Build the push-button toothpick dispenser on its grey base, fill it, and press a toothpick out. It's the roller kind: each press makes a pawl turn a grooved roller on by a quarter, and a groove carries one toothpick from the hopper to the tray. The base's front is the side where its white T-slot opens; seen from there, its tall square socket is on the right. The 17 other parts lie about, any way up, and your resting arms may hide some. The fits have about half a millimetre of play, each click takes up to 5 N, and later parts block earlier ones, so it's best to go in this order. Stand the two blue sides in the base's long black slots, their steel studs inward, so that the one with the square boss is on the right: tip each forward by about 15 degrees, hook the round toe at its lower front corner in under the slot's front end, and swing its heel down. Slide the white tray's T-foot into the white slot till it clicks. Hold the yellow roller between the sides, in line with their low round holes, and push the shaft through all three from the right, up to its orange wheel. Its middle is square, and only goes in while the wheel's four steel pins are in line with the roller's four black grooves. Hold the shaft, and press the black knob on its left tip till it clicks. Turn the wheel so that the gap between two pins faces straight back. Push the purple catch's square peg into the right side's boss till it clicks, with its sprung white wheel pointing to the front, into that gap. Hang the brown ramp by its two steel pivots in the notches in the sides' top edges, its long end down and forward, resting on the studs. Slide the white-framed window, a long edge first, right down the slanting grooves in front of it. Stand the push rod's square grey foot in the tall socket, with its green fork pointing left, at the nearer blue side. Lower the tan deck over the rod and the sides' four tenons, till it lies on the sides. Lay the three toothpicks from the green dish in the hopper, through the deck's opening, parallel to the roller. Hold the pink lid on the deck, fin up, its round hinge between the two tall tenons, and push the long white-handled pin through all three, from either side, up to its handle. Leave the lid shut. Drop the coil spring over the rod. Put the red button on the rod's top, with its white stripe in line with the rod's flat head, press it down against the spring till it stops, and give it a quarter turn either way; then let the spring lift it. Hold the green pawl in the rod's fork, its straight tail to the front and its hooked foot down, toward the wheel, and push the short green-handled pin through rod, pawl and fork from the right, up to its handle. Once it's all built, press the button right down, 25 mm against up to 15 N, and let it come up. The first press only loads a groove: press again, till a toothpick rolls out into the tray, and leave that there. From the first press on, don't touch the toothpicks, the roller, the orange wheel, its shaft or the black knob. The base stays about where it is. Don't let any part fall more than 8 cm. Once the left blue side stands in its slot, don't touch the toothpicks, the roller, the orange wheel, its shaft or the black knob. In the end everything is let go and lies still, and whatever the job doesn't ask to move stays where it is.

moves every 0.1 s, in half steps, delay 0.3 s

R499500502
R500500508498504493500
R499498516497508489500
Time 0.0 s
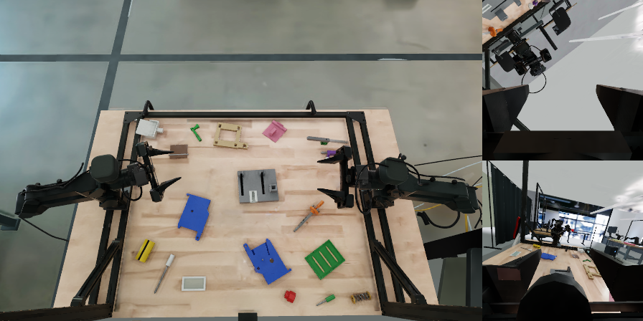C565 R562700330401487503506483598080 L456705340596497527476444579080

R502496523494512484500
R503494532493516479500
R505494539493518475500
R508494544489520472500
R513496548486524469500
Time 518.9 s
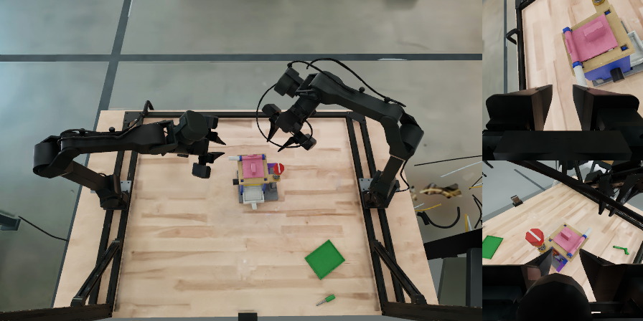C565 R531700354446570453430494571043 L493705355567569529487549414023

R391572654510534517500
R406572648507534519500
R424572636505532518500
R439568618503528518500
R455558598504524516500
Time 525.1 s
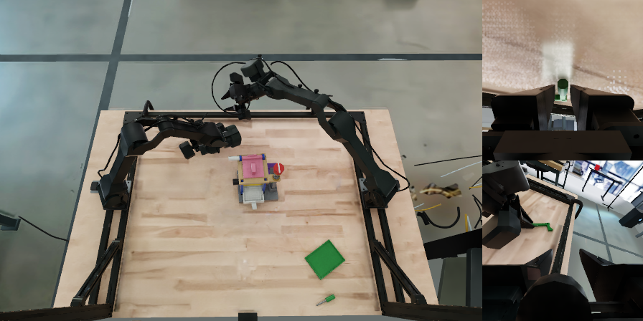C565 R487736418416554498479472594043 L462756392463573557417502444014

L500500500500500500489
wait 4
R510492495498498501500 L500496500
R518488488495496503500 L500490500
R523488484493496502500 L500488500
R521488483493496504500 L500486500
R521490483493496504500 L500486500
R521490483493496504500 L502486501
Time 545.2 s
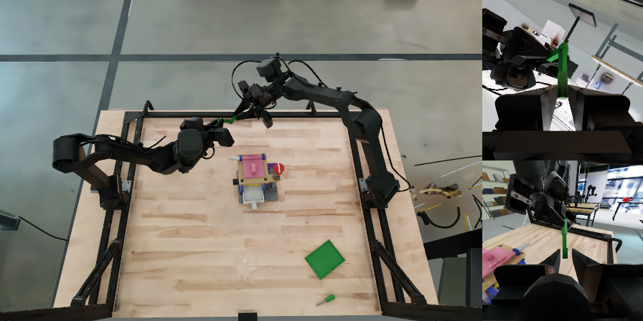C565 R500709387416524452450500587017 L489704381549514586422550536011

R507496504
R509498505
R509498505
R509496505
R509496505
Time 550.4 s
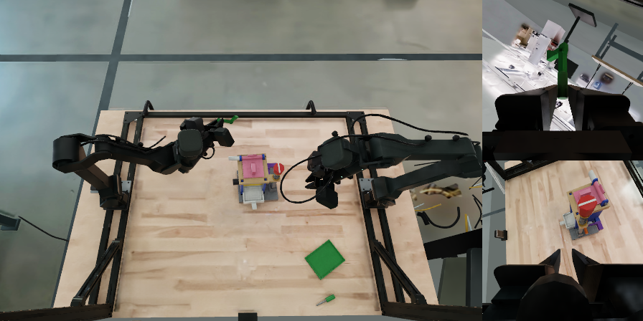C565 R555702323446584495517517597017 L489704381549514586422550537011

hold
R497504495
R492512483501496498500
R481522463502492499500
R475536443505488497500
R472546423505484497500
R475554405506480500500
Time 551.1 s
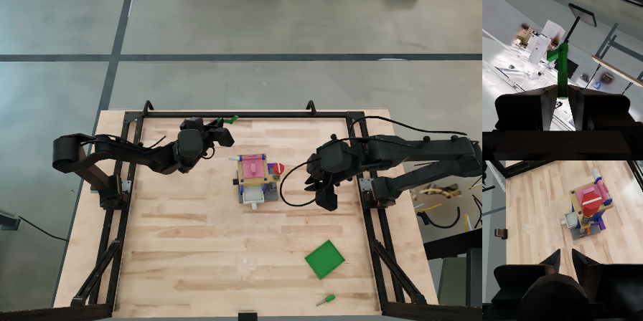C565 R554704320446584494515516598017 L489704381549514586422550537011

R484562389506478500500
R496570376508478502500
R513574366507476504500
R531576361507474506500
R549576364507474506500
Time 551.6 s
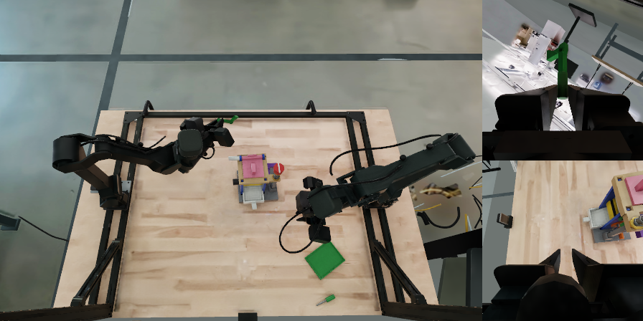C565 R549717298448585491499510599017 L489704381549514586422550537011

R565576373506474508500
R579570383504474509500
R585566399502476509500
R586558417502478509500
R581550436502482509500
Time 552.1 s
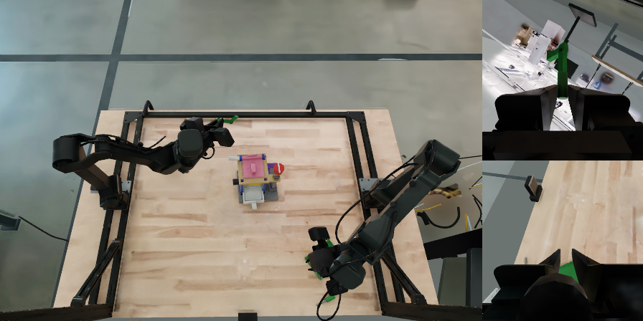C565 R559734269447583485477503597017 L489704381549514586422550537011

R570538453500486508500
R552528469498488506500
R532516482499492504500
R512508495
hold
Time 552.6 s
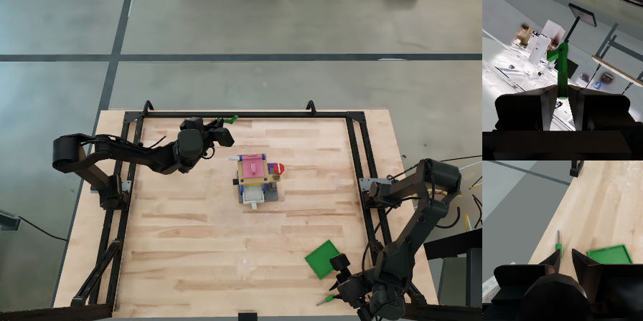C565 R580749249444579475459499591017 L489704381549514586422550537011

hold
hold
hold
R497504497500502500513
R492508498500502500513
R494506498500502500509
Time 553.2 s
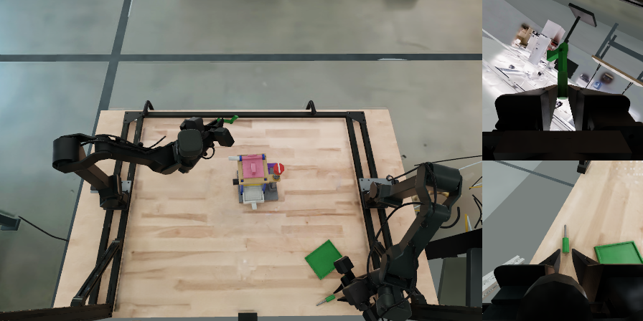C565 R583750248443578474456499590017 L489704381549514586422550537011

R494506498
R495506496
R495508496
R495506495
R495504496
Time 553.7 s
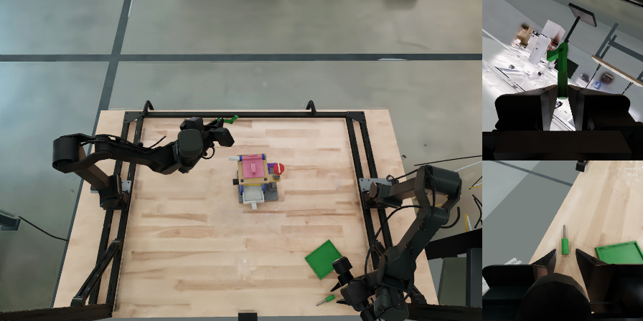C565 R581752248443578475458499591030 L489704381549514586422550537011

R495504496
R495506496
R495506495
R495508496
R495506496
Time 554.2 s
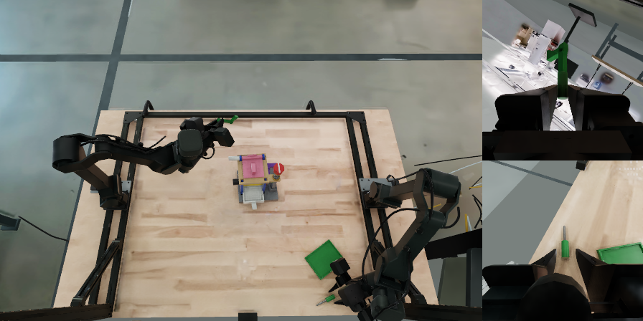C565 R580753247443578475458499591031 L489704381549514586422550537011

R494506498
R495506496
R497506497
R498504499
hold
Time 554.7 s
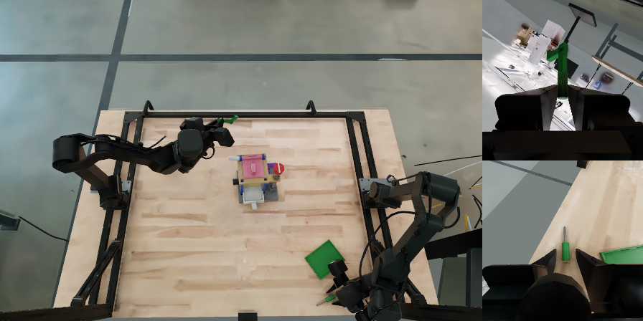C565 R579755246443578475458499591031 L489704381549514586422550537011

R501500498500500500469
R500500500500500500469
R499500498500500500481
R500502500501498498488
R501498498498500499488
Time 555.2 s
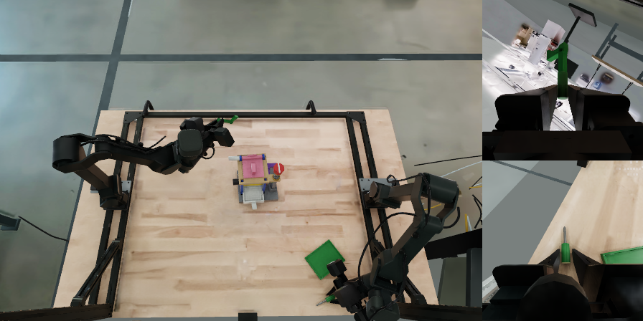C565 R578756246443578475458499591016 L489704381549514586422550537011

R502500501500500500488
hold
hold
hold
hold
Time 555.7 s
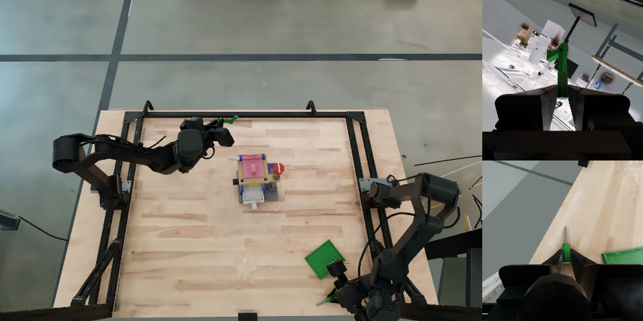C565 R579756246443578474458499591012 L489704381549514586422550537011

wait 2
R499488502
R500476500
R501478498
R500478500
R498472499
R500470500
R500470500
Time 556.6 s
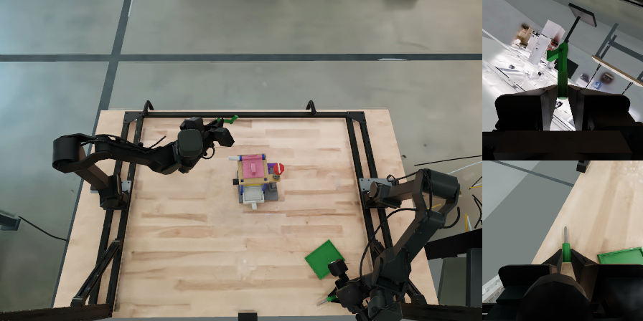C565 R578752246443578474458499591012 L489704381549514586422550537011

R500480500
R500478500
R500474500
R501468498
R500470500
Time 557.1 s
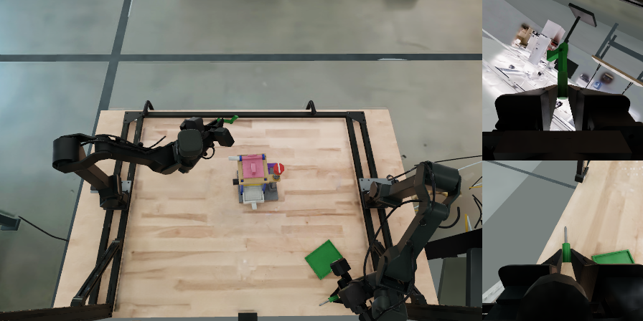C565 R578746246443578474458499591012 L489704381549514586422550537011

R502480501
R502492501
hold
hold
hold
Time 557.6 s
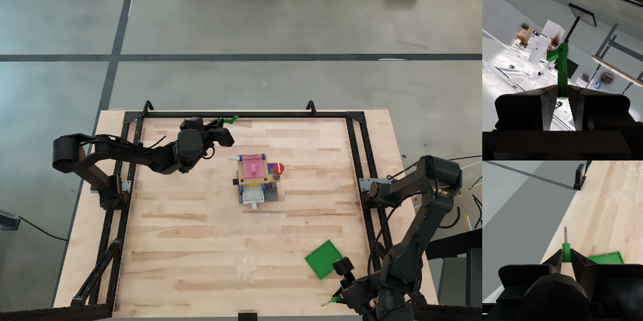C565 R578740246443578474458499591012 L489704381549514586422550537011

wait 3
R483502510501504504490
R443506546505516518490
R399510598513530533490
R376508652521544543490
R381504691529552546490
R410498712535556543490
R447492705536556535490
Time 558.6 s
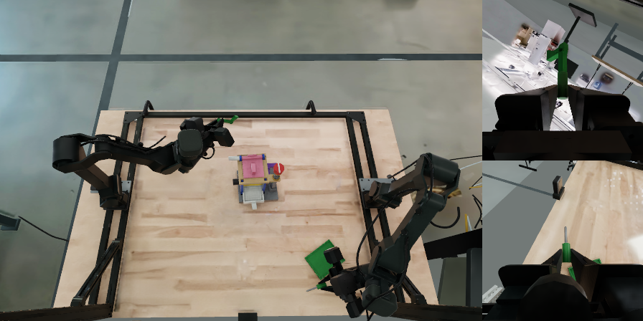C565 R565741259429569487472489595012 L489704381549514586422550537011

R481490669530548525490
R498494608519530514490
R502496544509512507490
R502500509
hold
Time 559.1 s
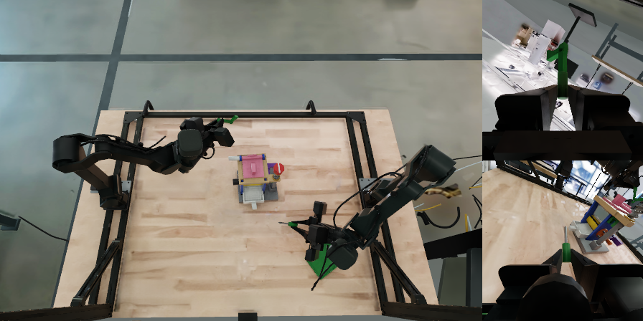C565 R548739304416541536519461590012 L489704381549514586422550537011

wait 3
L502498499
L509498496501504504490
L521494491500508508490
L531490486501510513490
L539488480501514517490
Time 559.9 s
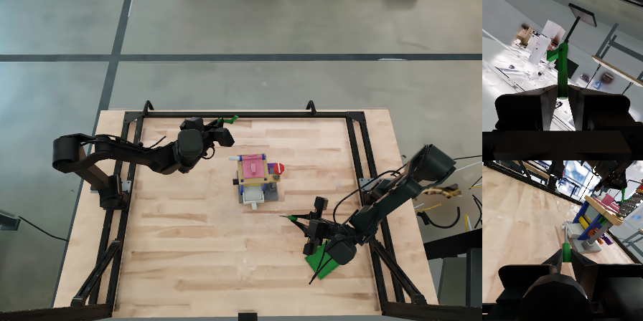C565 R548739307416539539523460589012 L490704381549514586421550537011

L543490473502516521490
L549486466501520525490
L553482461502522528490
L552480457502526530490
L552478450504528530490
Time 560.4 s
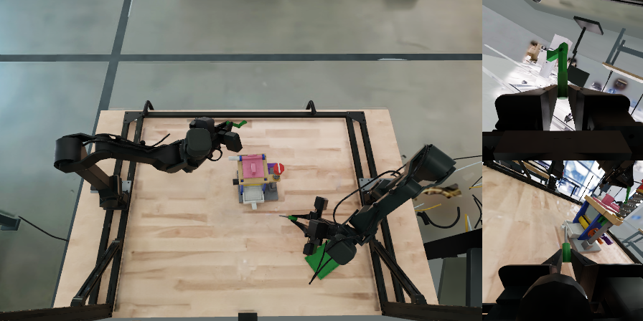C565 R548739307417539539523460589012 L498702376556521580420538546011

L547478445503530532490
L542474439505530533490
L535472435505532533490
L527474433505532535490
L520474431505534535490
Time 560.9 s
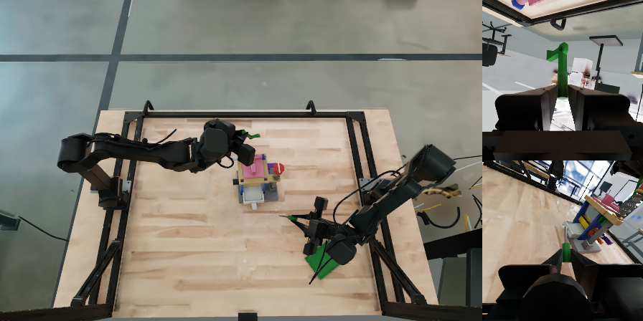C565 R548739307416539539523460589012 L510697364566535566426516565011

L512472429505534533490
L503470430504534530490
L495470432504534530490
L490472435504534528490
L483476437505532526490
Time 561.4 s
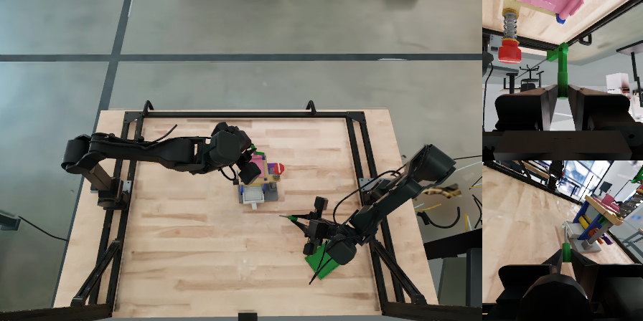C565 R548739307416539539522460589012 L515691346570553548446494584011

L477476441504530524490
L474478447504528524490
L474478453504526522490
L474482459503522518490
L474486466502518515490
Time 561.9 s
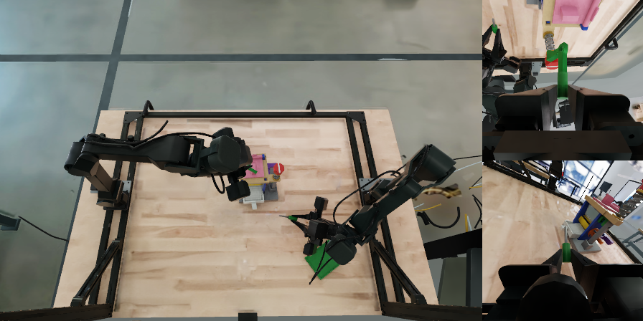C565 R548739307416539539522460589012 L511684330567568531475482595011

L479488473501514511490
L485492481502512509490
L491496489501508504490
L495498495
L501500498
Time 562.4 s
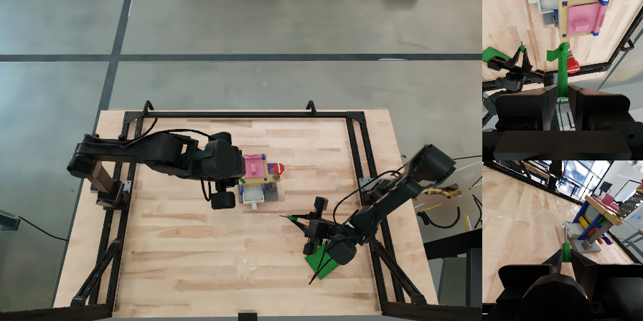C565 R548739307416539539523460589012 L505680322561576522493478597011

hold
hold
hold
hold
L504504501502500501490
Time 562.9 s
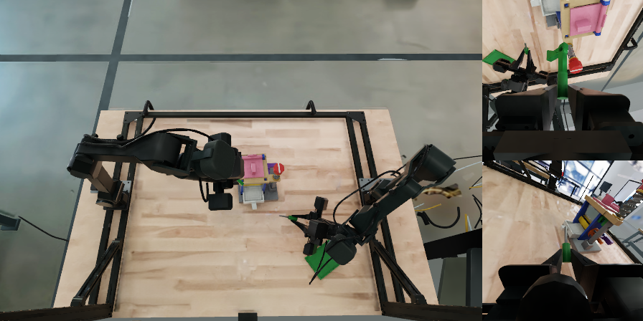C565 R548739307416539539523460589012 L504679321561577520496477597011

L515514498511506505490
L532530497524512509490
L547544495537518515490
L556558493547522518490
L562568488554526522490
L565576483559530527490
L564584479562532530490
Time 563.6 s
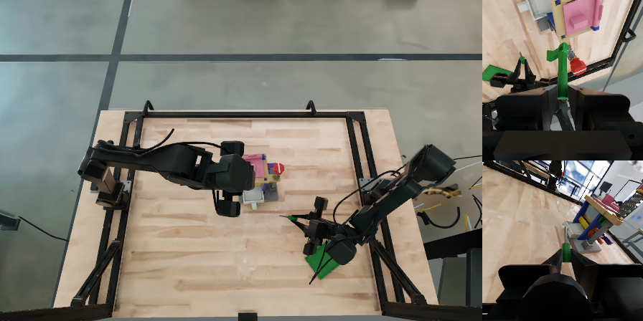C565 R548739307416539539523460589012 L511687320557577529508460591011

L559586475564534531490
L551588473563532533490
L542586470561530534490
L534580470558526531490
L527570470552524529490
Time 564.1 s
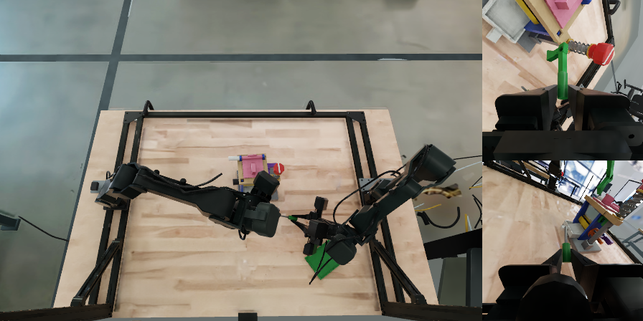C565 R548739307416539539523460589012 L526707316551569552544427553011

L518558474543518525490
L512542480530514517490
L507524490518508509490
L503510497507502504490
L500500500
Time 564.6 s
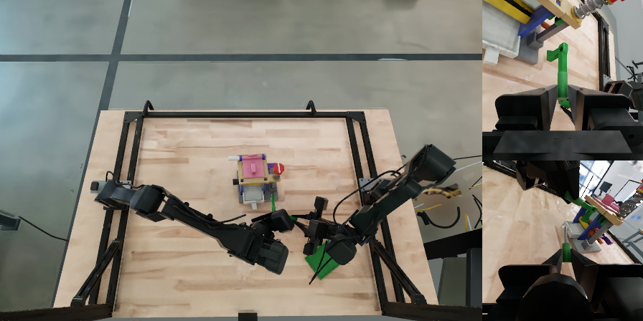C565 R548739307416539539523460589012 L532724310548556568569428510011

hold
hold
hold
hold
L499506516500498500490
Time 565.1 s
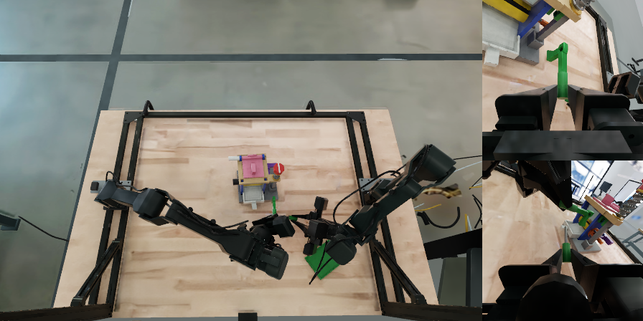C565 R548739307416539539523460589012 L533727309548552570572431502011

L498510530500494500490
L496510534500494500490
L496506528500494500490
L498506520
L498504516
L498504514500498500490
L499502510
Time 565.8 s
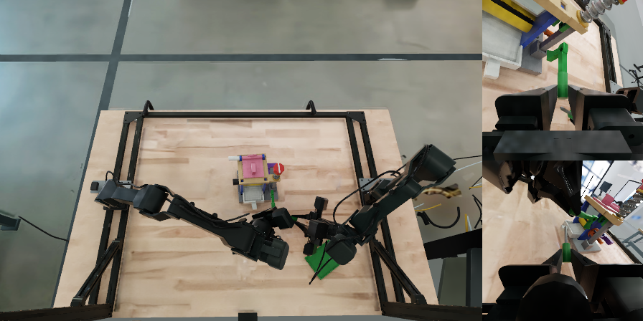C565 R548739307416539539523460589012 L532729315545552572572431505011

L500502508500498500490
L497504510
L499502510500498500490
L500504508
hold
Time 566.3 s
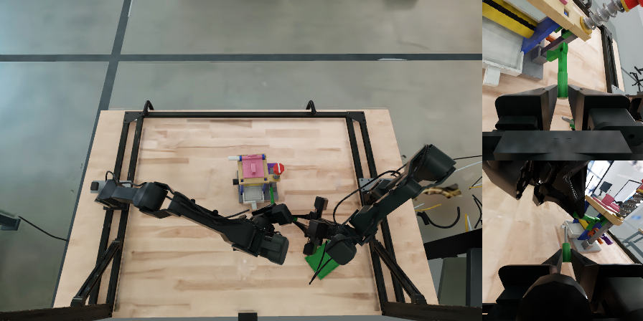C565 R548739307416539539523460589012 L532730318544552573572431506011

hold
hold
hold
hold
R501496502
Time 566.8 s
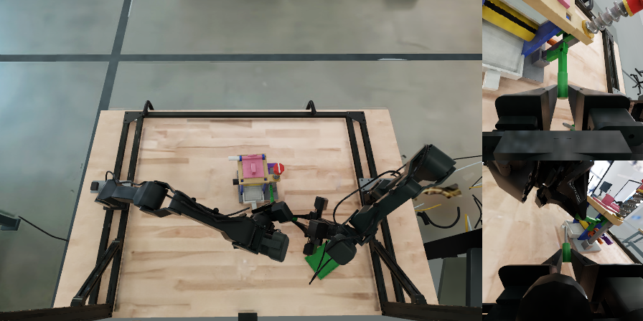C565 R548739307416539539523460589012 L532731319543552574572430507011

R508486509501498496490
R516474517502496492490
R524466524503494488490
R535464531504494487490
R541464537504494487490
R543470537503494488490
R542478535503494488490
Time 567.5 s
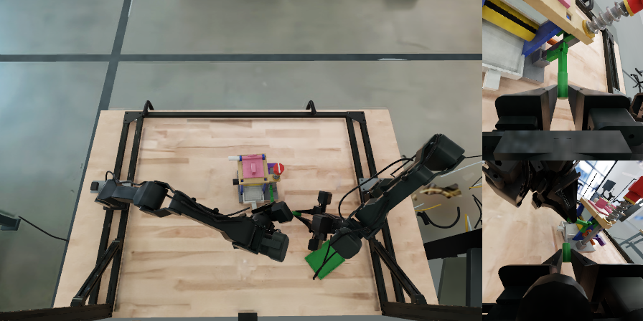C565 R551734310417542537519458589013 L532731319543552573572431507011

R535486529503496490490
R524492519502498494490
R510498507
hold
hold
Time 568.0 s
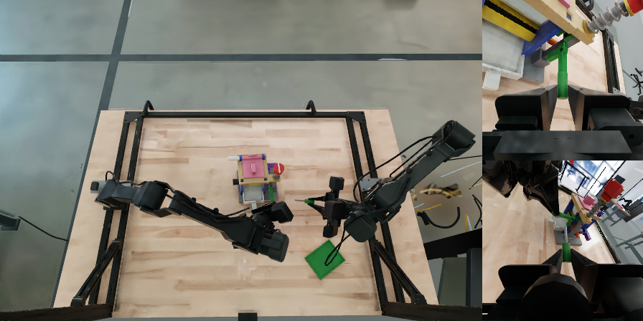C565 R561727318421550535510454588013 L532731319543552573572431507011

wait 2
R497502503501498498490
R488508513502498492490
R478514525502498486490
R471516537502496484490
R463514548504494485490
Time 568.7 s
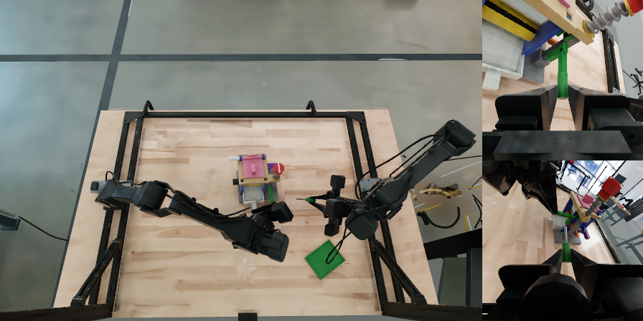C565 R562727320421551535509454588013 L532731319543552573572431507011

R461512557506490487490
R464504560507490491490
R469500558505490495490
R477496550507490498490
R487496532504492499490
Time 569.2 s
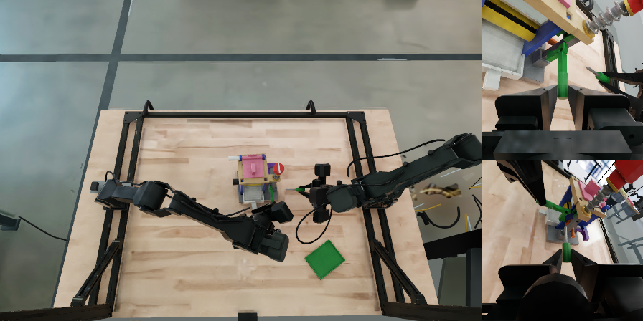C565 R554731331427560532499452588013 L532731319543552573572431507011

R495496511
hold
hold
hold
hold
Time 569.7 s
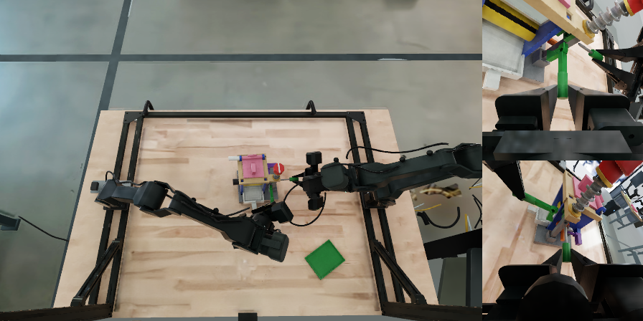C565 R550731339426560529493450586013 L532731319543552573572431507011

L498498508501498498490
L496500513
L497500518
L499498512
L500500508
L499500510
L498500508
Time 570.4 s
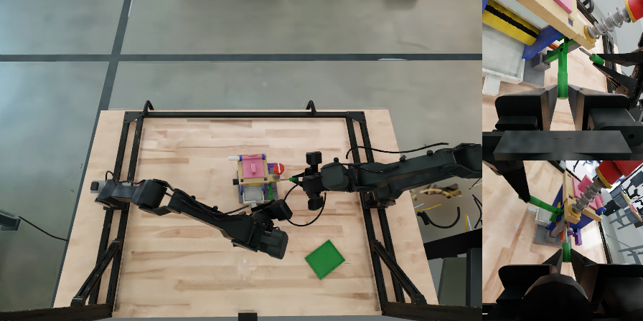C565 R550730339426560529493450586012 L531731322543552574571430507011

L499500510
L499498510
L499500510
L498500506
L499498502
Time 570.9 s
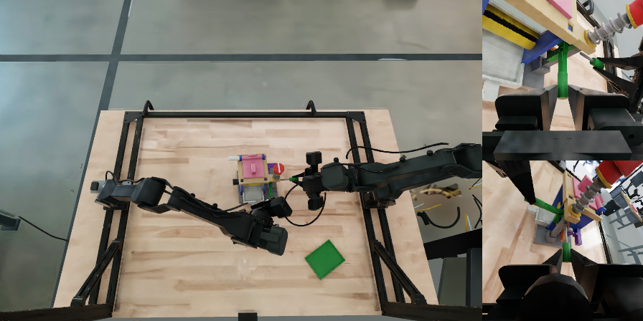C565 R550730339426560529493450586012 L531731323543552574571430507011

hold
hold
hold
hold
L499500504
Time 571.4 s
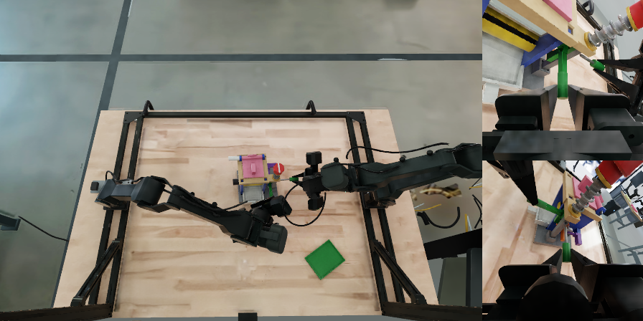C565 R550730339426560529493450586012 L531731324543552574571430507011

L500500508
L499502510
L499500510
L498502506
hold
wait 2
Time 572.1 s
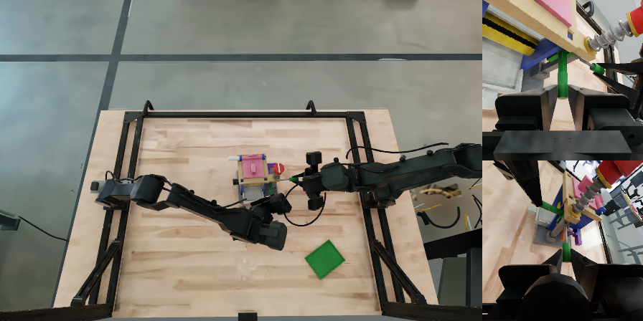C565 R550730339426560529493450586012 L531730326543552574571430507011

R496502501
R492502500
R492500500
R492498500
R490498499
R492500500
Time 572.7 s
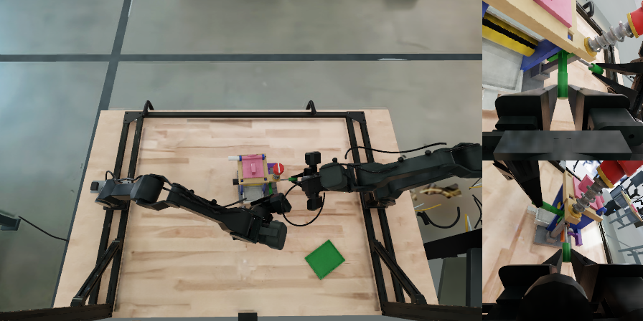C565 R550731339426560529493450586012 L531731326543552574571430507011

R492500500
R492500500
R490498499
R492500498
R492500500
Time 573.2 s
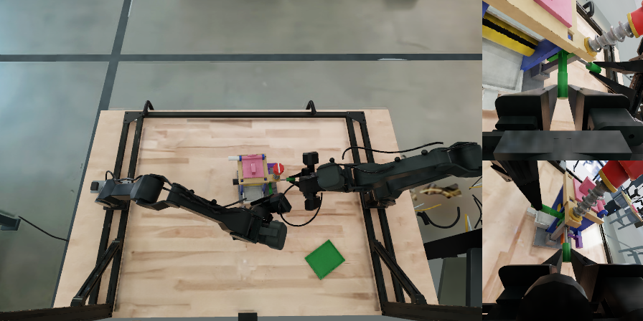C565 R548731339426560529493450586012 L531731326543552574571430507011

R492500500
R496500499
hold
hold
hold
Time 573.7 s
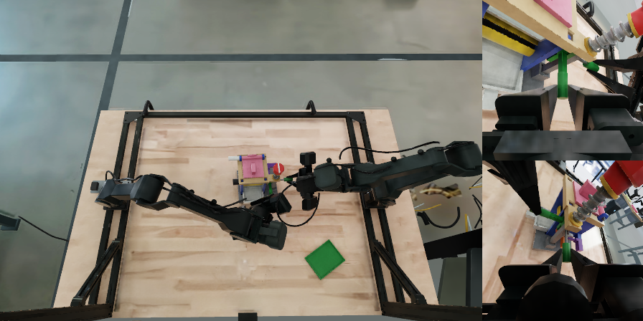C565 R546731339426560529493450586012 L531731326543552574571430507011

hold
R496500501
R492500500
R490498499
R492500500
R492500500
R492500500
R490500497
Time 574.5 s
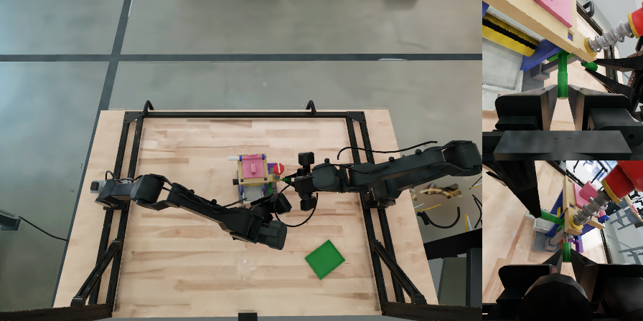C565 R544731338426560529493450586012 L531731326543552574571430507011

R490500499
R492500500
R496498501
hold
hold
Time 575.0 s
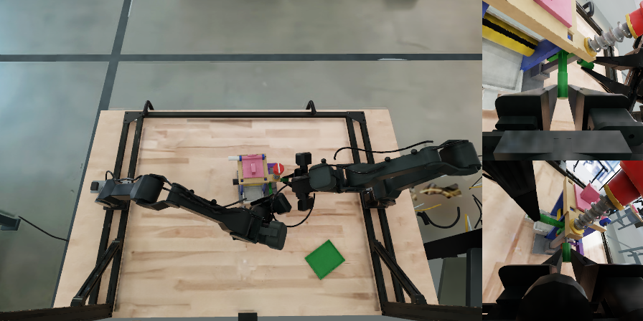C565 R542731338426561529493450586012 L531730326543552574571430507011

hold
R496500501
R492498498
R490500497
R490500499
R490500499
R492500498
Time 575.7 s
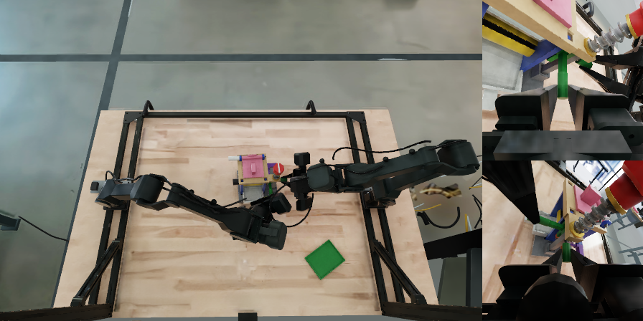C565 R541731338426561529493450586012 L531730326543552574571430507011

R496500499
hold
hold
hold
hold
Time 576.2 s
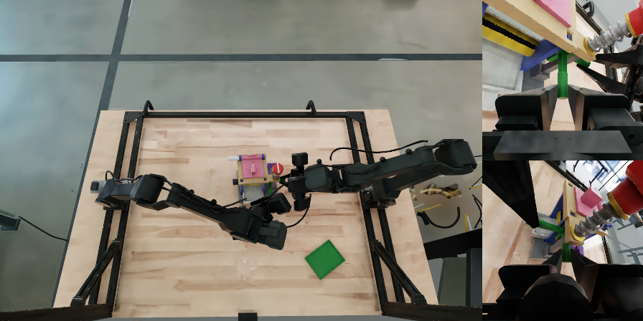C565 R539731338426561530493449586012 L531731326543552574571430507011

R498498499499502502514 L500500500502500501514
R498498499499502502510 L501498498502500499512
R498498499500500500508 L500500500501500498510
R502502501
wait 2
R507496498 L496496493
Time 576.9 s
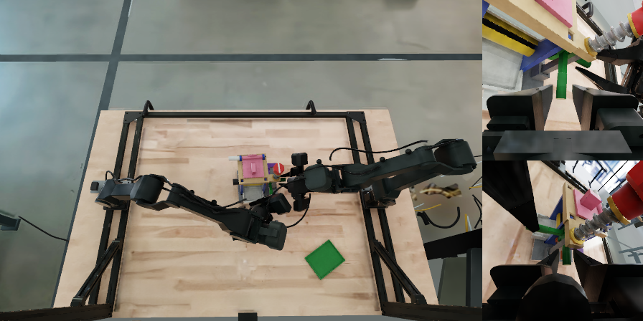C565 R539730338426560530494450586022 L531731326544551574571430507022

R514490494 L493492488
R517488492 L492490485
R516490496 L493492488
R514488496 L495492490
R512490495 L495492490
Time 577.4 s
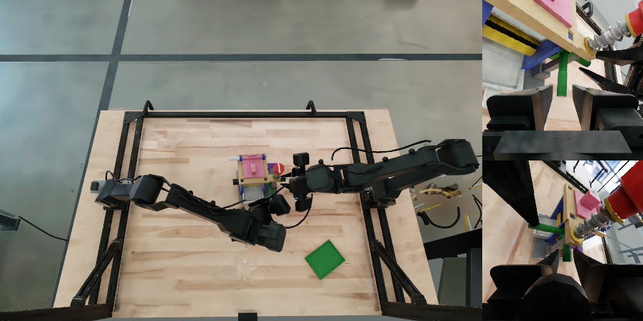C565 R540729337426560529493450586022 L530730325544551574571430507022

R511492497 L494494492
R507494498 L495496495
R504498499 L497496495
L496496493
L496496493
